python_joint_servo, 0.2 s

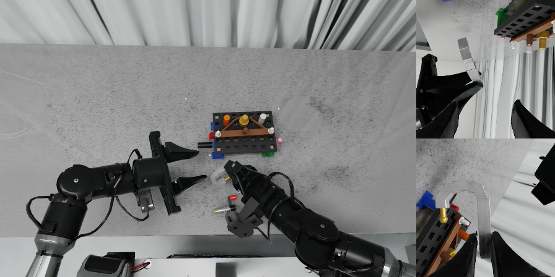R joints 65 69 -53 -50 32 -48, 217 2 177, 65 57 -50, 20 51 84, 11. L joints -8 61 -48 -69 64 -98, 212 79 201, 26 -86 -43, 94 33 -7, 48. Camera 61 52 740, 37 0 -93, 2 -100 0
right.servo_j([1.130, 1.196, -0.921, -0.870, 0.565, -0.830])
right.gripper.move(0.011)
left.servo_j([-0.140, 1.069, -0.845, -1.213, 1.125, -1.715])
left.gripper.move(0.048)

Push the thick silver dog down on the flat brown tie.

right.servo_j([1.132, 1.191, -0.928, -0.888, 0.555, -0.831])
right.gripper.move(0.000)
left.servo_j([-0.146, 1.082, -0.818, -1.249, 1.155, -1.787])
left.gripper.move(0.047)
